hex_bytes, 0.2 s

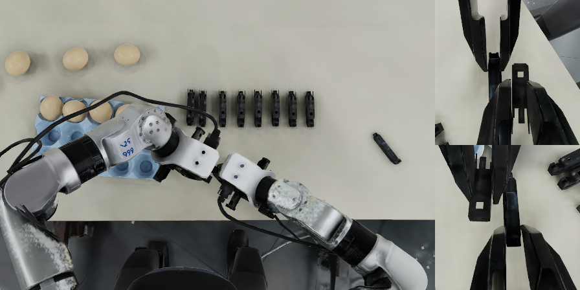R 53 821 90, -66 65 36, 49 1 87, 13. L 15 795 84, 54 76 -35, -49 -5 -87, 13. Camera 864, 6 98 17, 100 -6 0

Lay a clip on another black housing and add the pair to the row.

8067FE7FE800800800FFF80C7F07E9804808808FFF
